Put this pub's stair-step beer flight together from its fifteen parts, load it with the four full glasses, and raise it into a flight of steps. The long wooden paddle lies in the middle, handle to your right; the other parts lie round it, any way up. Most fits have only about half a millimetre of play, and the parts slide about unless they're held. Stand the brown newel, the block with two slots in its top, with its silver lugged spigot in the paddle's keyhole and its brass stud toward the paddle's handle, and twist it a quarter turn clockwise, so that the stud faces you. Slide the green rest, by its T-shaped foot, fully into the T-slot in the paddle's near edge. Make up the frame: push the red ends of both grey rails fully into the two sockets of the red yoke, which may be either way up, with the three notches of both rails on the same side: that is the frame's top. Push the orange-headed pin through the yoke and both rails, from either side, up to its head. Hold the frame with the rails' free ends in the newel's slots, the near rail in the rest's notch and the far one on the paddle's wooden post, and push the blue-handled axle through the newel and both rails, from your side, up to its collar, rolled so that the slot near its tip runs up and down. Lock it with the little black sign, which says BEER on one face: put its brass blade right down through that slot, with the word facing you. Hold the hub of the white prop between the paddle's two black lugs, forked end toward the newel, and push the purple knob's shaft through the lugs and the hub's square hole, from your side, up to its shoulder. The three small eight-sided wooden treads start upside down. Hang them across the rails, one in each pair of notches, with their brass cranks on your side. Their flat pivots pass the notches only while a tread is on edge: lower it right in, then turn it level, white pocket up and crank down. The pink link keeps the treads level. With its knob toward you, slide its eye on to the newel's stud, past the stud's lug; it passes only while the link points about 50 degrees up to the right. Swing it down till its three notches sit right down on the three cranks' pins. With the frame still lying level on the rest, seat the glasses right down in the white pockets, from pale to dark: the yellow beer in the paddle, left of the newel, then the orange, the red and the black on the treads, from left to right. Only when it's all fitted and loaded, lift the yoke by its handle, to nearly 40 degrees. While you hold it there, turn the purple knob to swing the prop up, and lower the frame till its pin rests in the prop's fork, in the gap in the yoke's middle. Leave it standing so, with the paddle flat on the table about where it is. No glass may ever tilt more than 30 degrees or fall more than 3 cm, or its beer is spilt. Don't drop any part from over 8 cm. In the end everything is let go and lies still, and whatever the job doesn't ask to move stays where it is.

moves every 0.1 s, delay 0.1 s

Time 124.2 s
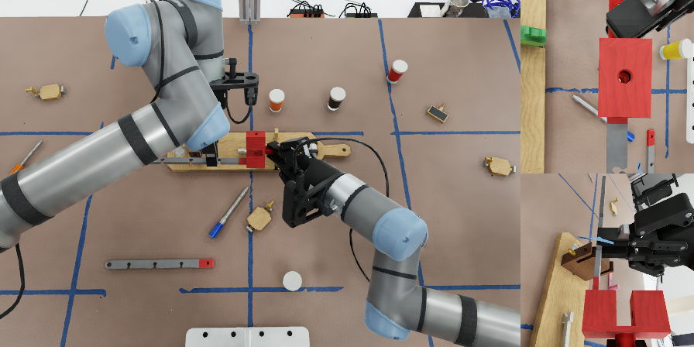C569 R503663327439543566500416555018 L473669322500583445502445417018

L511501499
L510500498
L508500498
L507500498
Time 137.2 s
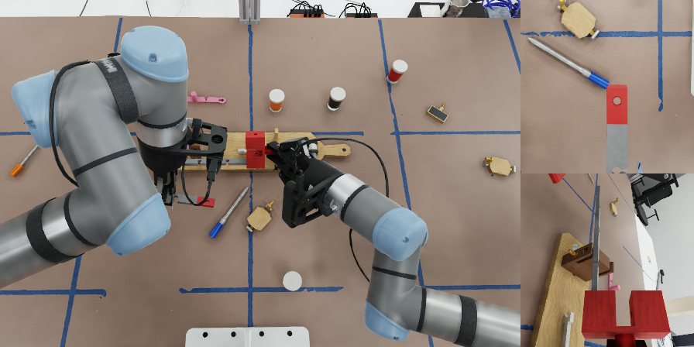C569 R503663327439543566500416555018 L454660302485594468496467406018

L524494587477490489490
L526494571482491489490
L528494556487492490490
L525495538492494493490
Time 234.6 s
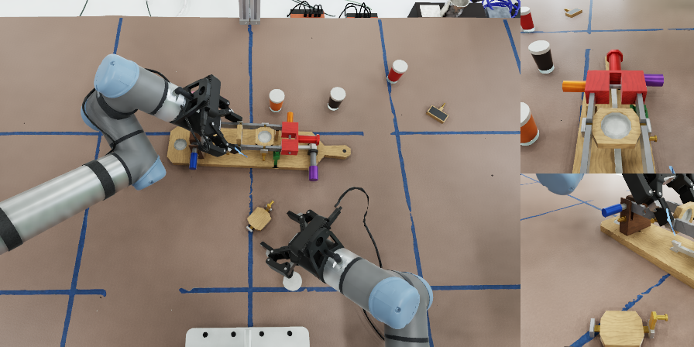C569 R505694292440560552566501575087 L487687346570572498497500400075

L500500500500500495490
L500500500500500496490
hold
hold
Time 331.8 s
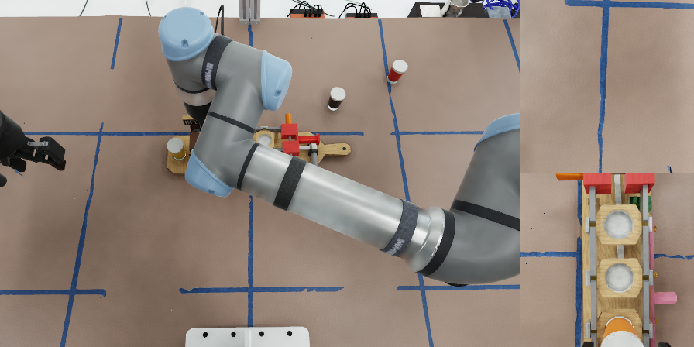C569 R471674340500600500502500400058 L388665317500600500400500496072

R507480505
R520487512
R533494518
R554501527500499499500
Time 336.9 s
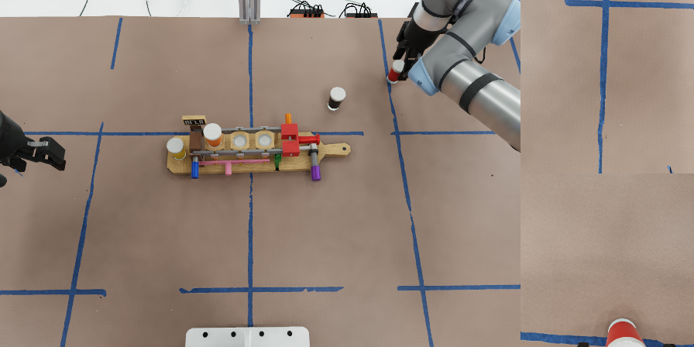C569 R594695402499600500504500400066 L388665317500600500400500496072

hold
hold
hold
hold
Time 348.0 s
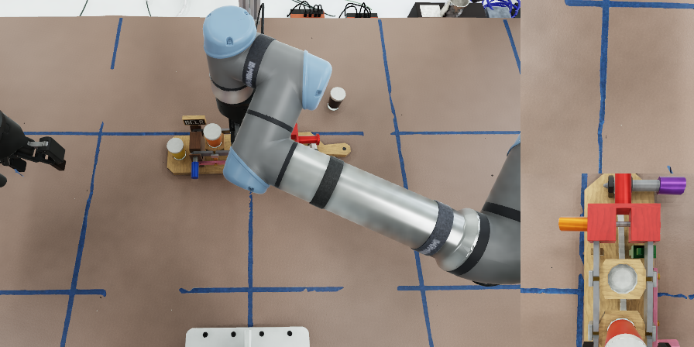C569 R486675342500600499504499400058 L388665317500600500400500496072

R506479503
R512483507
R528489516499500502500
R544494524499501503500
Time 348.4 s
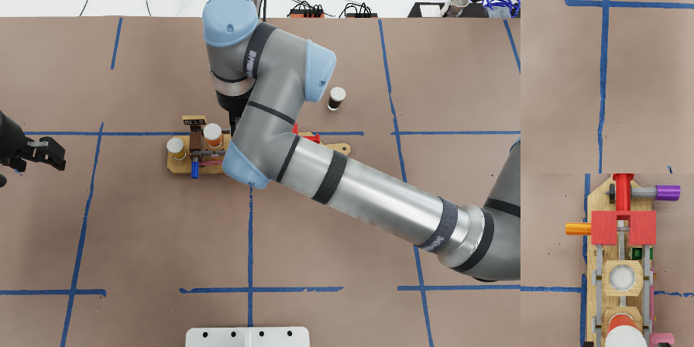C569 R487669342500600499504499400058 L388665317500600500400500496072

R564498534499501505500
R577499543499501506500
R588500548500500507500
R594500552500500507500
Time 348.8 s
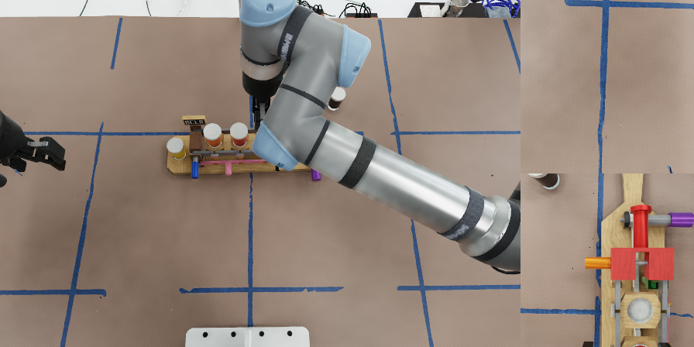C569 R500668350496600499503499400058 L388665317500600500400500496072

R597502553500500507500
R598503553500500507500
R597512552500500507500
R595520551500500507500
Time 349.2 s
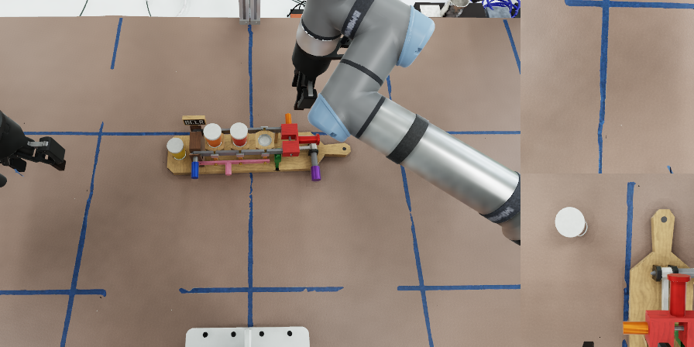C569 R522668363490600499504499400058 L388665317500600500400500496072

R586530546501500507500
R576537540501500506500
R559537531501500505500
R545534522500500503500
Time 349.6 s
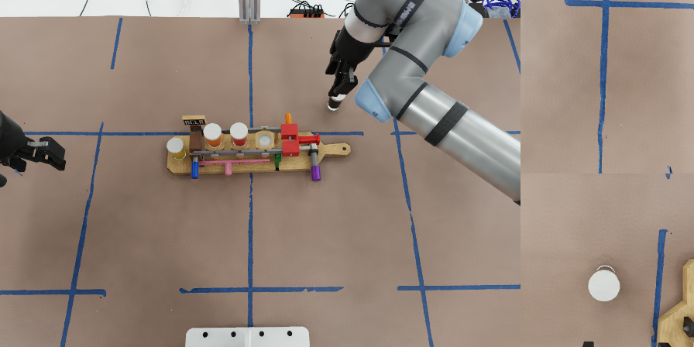C569 R542674375484599499504500400058 L388665317500600500400500496072

R529525514
R518517508
R511510504
R506506501
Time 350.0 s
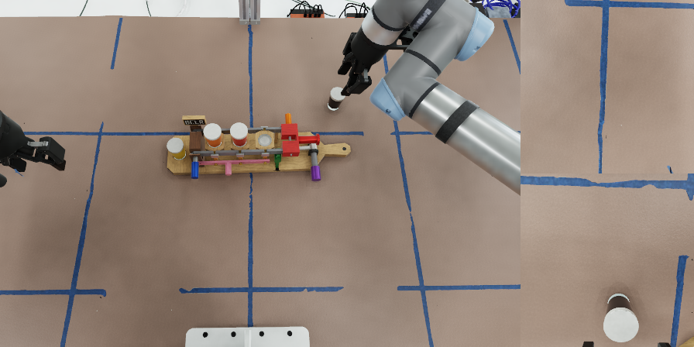C569 R550680379482598499504500400058 L388665317500600500400500496072

R504504500
R503503500
R503502500
R502501500
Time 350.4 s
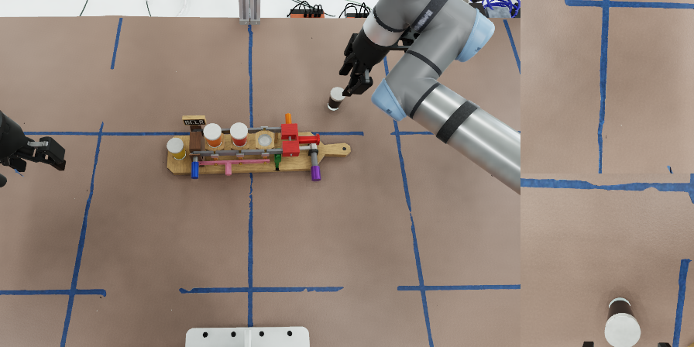C569 R551681379482598499504500400058 L388665317500600500400500496072

hold
hold
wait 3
R498507500500500500508
R497514499500500500508
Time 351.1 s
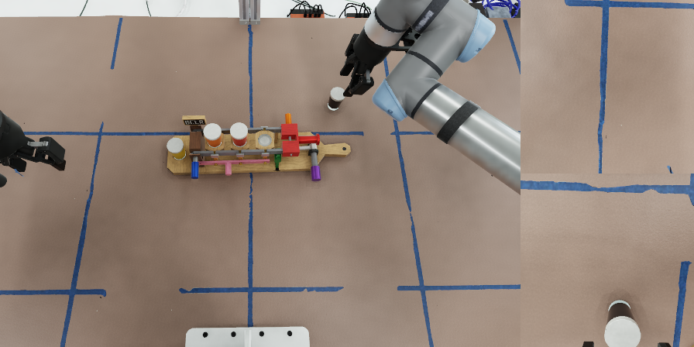C569 R551682379482598499504500400058 L388665317500600500400500496072

R495525499500500501508
R491534499500500501508
R490536499
R490535499
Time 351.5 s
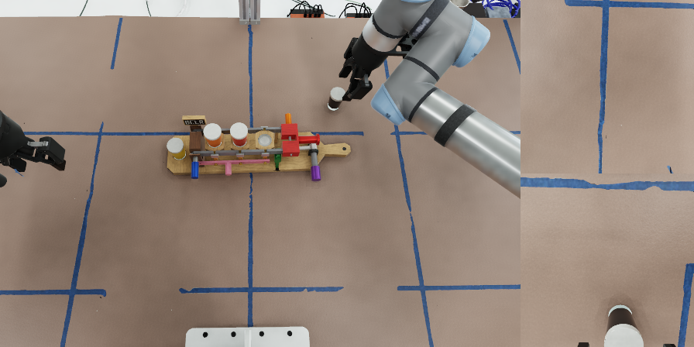C569 R551687379482598499503499400066 L388665317500600500400500496072

R492528499
R493521499
R494513499
R495508499
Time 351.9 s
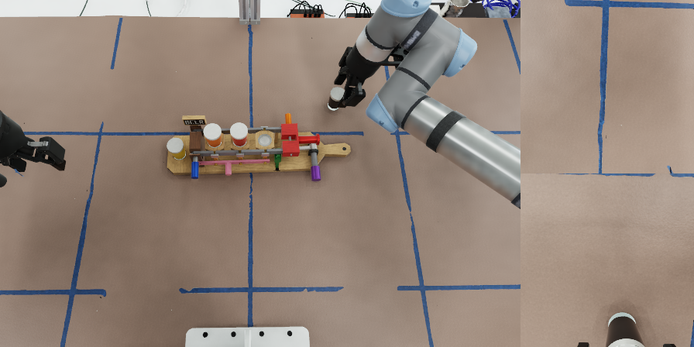C569 R550694379482598499503499400066 L388665317500600500400500496072

R496504499
R496502500
R496501500
R496501500
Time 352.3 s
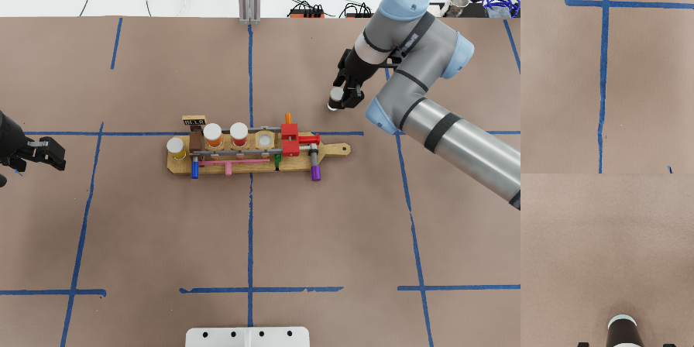C569 R550695379482598499503499400066 L388665317500600500400500496072

R497501499
R498500499
hold
hold
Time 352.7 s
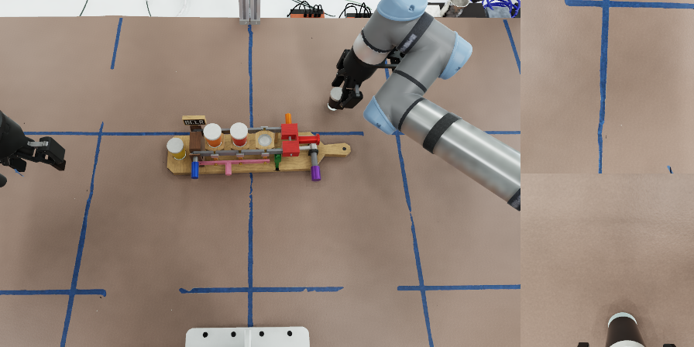C569 R549695379482598499504500400066 L388665317500600500400500496072

hold
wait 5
R501501500500500500460
R501501500500500500460
R501501500500500500460
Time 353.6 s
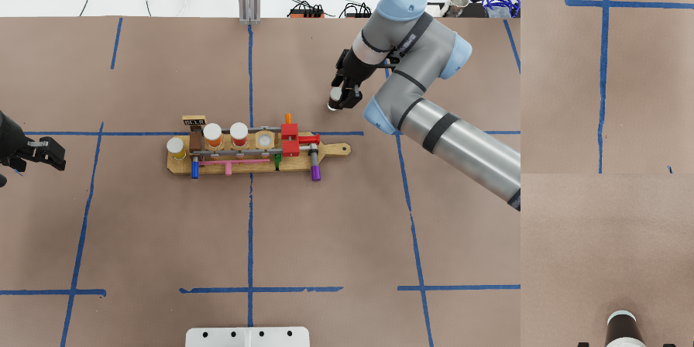C569 R549695379482598499504500400066 L388665317500600500400500496072

hold
R501501501500500500460
R501501501500500500460
R501501501500500500460
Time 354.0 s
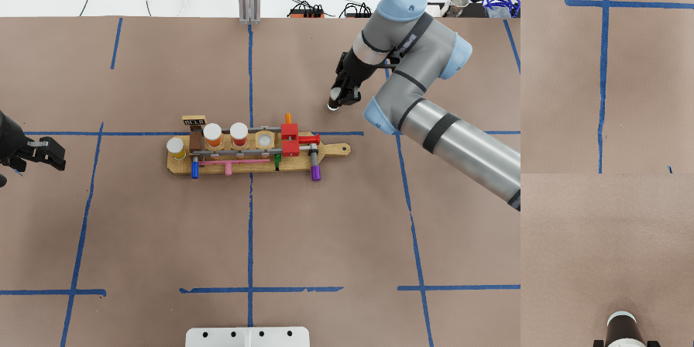C569 R549695379481598499504500400041 L388665317500600500400500496072

R501500500500500499460
hold
hold
hold
hold
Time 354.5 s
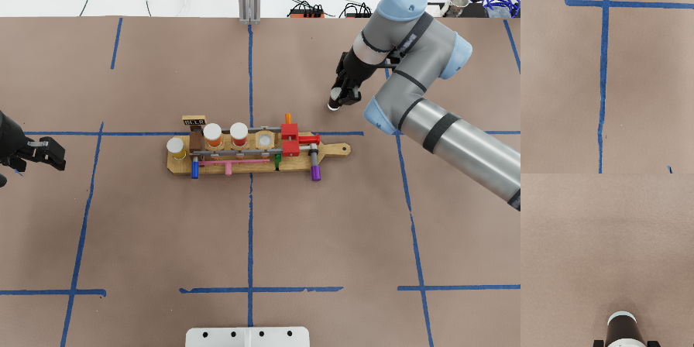C569 R549695379482598499504500400041 L388665317500600500400500496072

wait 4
R499496500
R499492500
R497478498
R495466497
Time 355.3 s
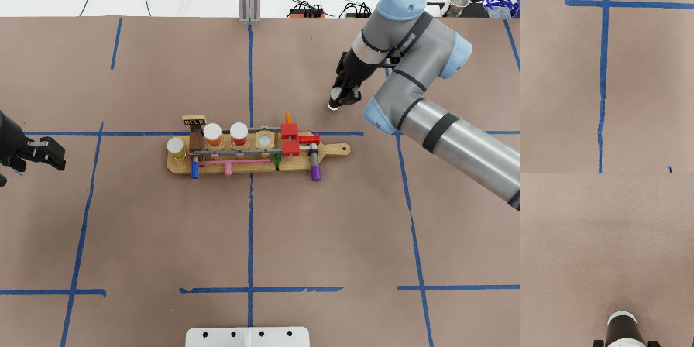C569 R549695379482598499504500400040 L388665317500600500400500496072

R488449492501500501490
R482436487502500501490
R470434477503500501490
R461434469504500500490
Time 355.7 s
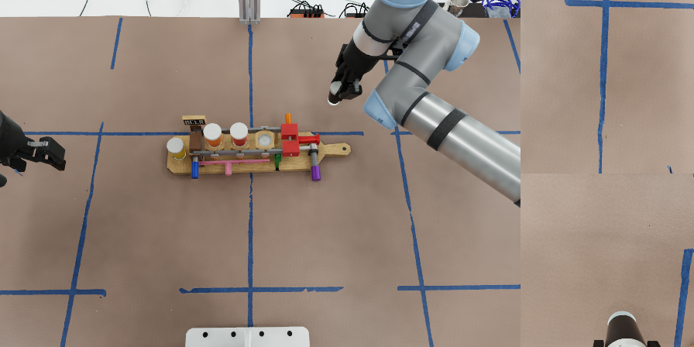C569 R546684377482598499504500400040 L388665317500600500400500496072

R449447460505500500490
R440459452506500500490
R432474446506500500490
R427484442506500500490
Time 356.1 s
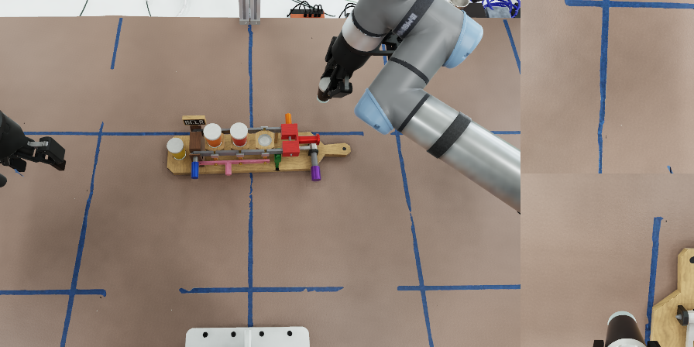C569 R535671368482598503504504400040 L388665317500600500400500496072

R424492440506500501490
R422496439506500501490
R426499444506500501490
R432503449506500501490
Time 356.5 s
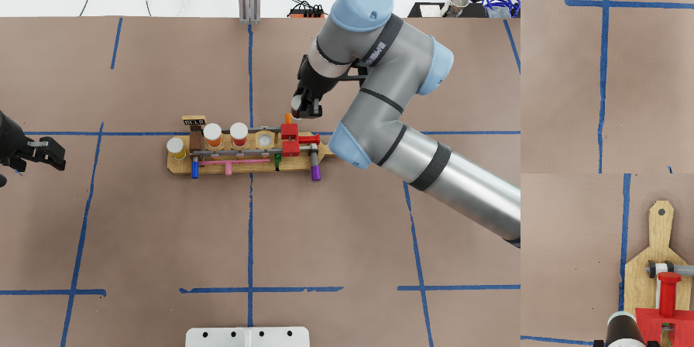C569 R515669352482598509504510401040 L388665317500600500400500496072

R446507459505501501490
R457510469504501501490
R472511480
R482510488
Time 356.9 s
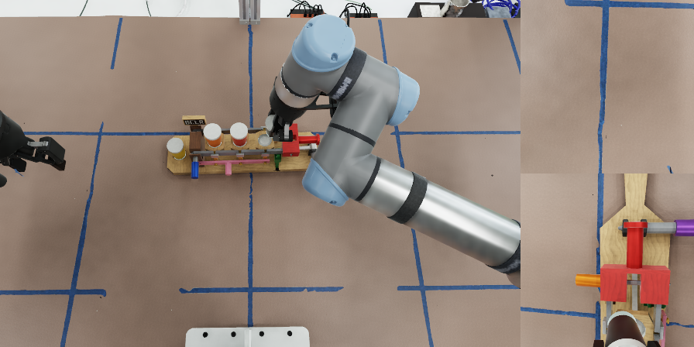C569 R504670343482598512504513401040 L388665317500600500400500496072

R489507494
R494505498
R496502499
R497501500
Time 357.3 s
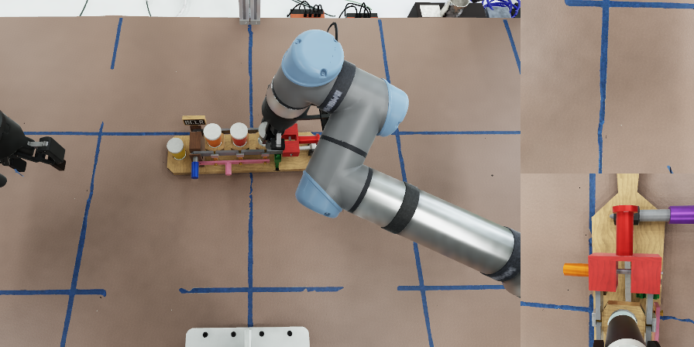C569 R501673341481597513503514401040 L388665317500600500400500496072

R497500500
R498499501
hold
hold
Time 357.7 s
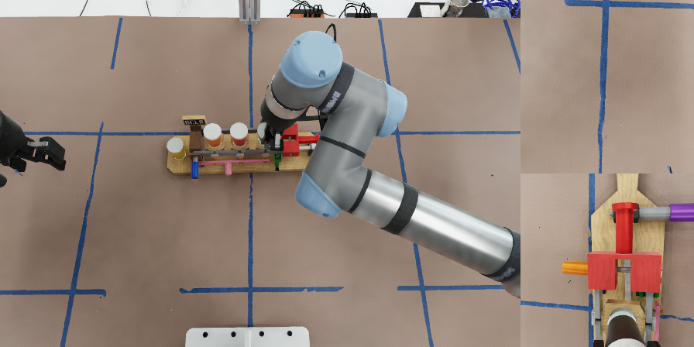C569 R501673341481597513503514401040 L388665317500600500400500496072

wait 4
R501501500499500499490
R501502501
R501503501
R500503500
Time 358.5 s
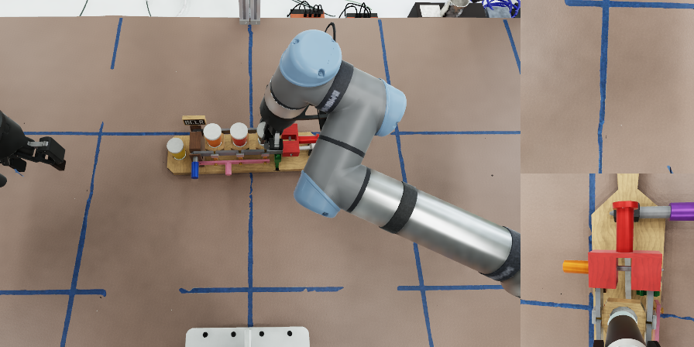C569 R500673341481597513503514401040 L388665317500600500400500496072

R500504500
R500504500
R500503500
R499503500
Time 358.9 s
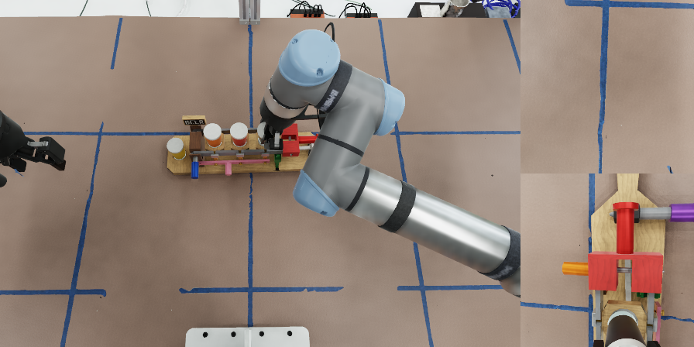C569 R501673341482598513503513401040 L388665317500600500400500496072

R499504499
R499504499
R499504499
R499504499498500499490
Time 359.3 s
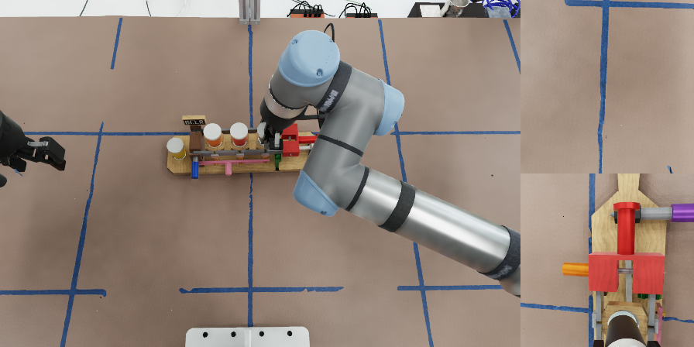C569 R501674341482598513503513401040 L388665317500600500400500496072

R500504500496500499490
R499504500494500499490
R500503501493500500490
R501502502494500500490
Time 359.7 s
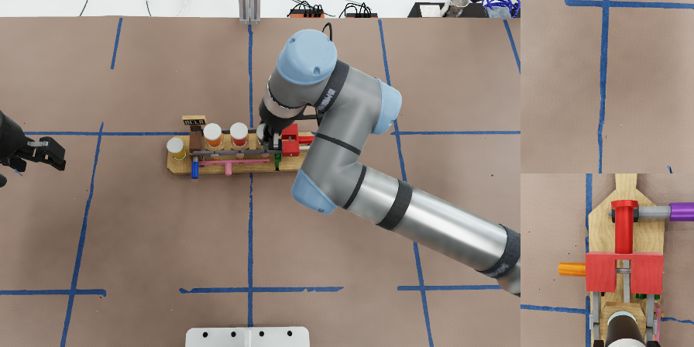C569 R500675341483598509503510401040 L388665317500600500400500496072

R501502502493500500490
R501502502493500500490
R500502502494500500490
R500502502494500500490
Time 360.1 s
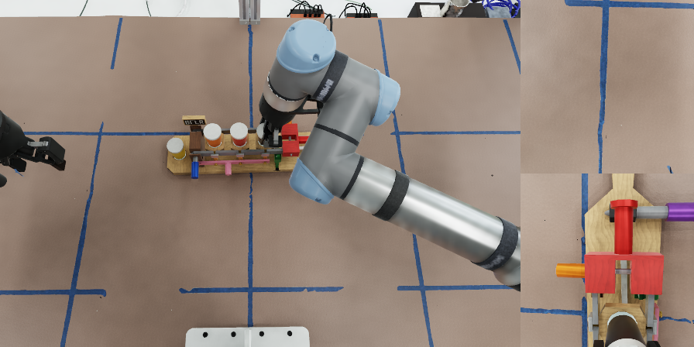C569 R500676342482598504503504400040 L388665317500600500400500496072

R500502502494500499490
R500501502495500499490
R500501502497500500490
hold
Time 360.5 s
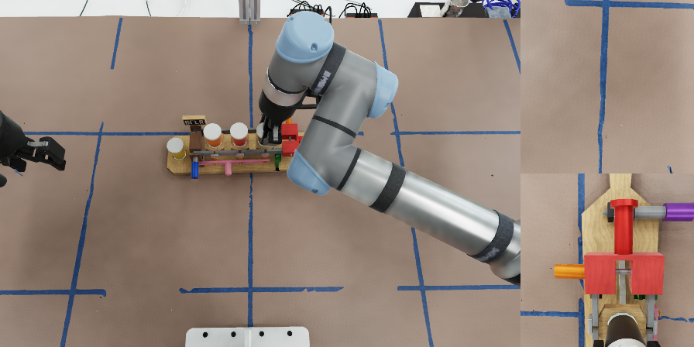C569 R500676342483598500504500400040 L388665317500600500400500496072

hold
hold
hold
hold
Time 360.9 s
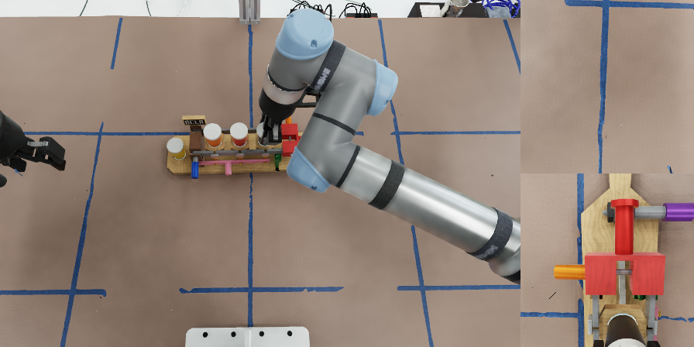C569 R500676342483598499504499400040 L388665317500600500400500496072

hold
R501500500500500500517 L500500500500500500470
R501500500500500499517 L500500500500500500470
R501500500500500499517 L500500500500500500470
R501500500500500499517
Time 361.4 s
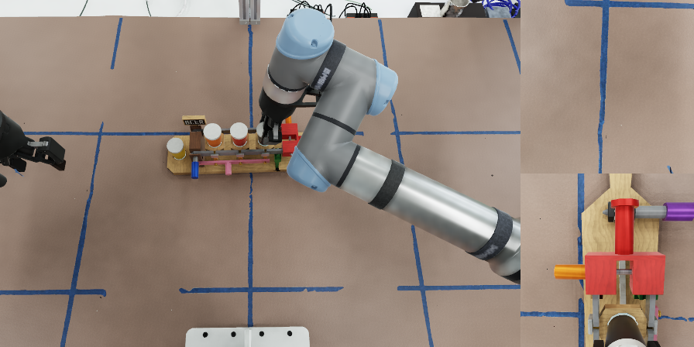C569 R500676342482598499504499400042 L388665317500600500400500496066

R500500500500500500513 L500500500500500500481
hold
hold
hold
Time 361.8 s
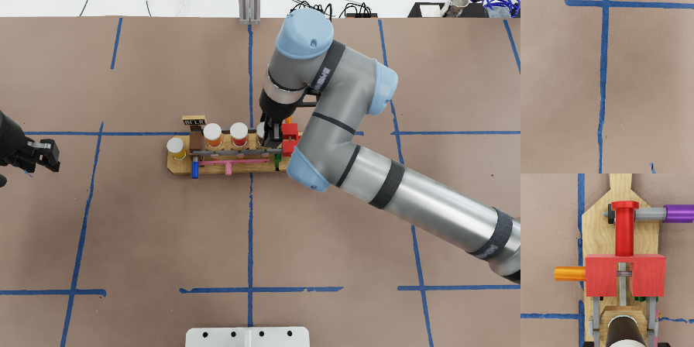C569 R501676342483599499503499400057 L388665317500600500400500496042

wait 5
R501500499
R501499500
R501493500 L506500501500498500500
R501488500 L512500502500496500500
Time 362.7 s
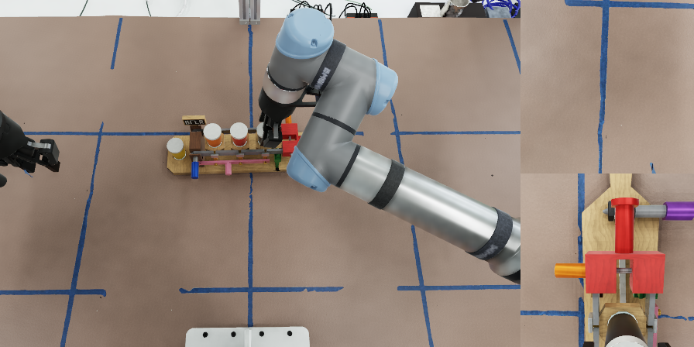C569 R500676342482598499504499400057 L388665317500600500400500496042

R502482500 L529500505500490500500
R501477500 L544501508500484499500
R503478499501498498500 L565501512500476499500
R505481498502496498500 L581501515500470498500
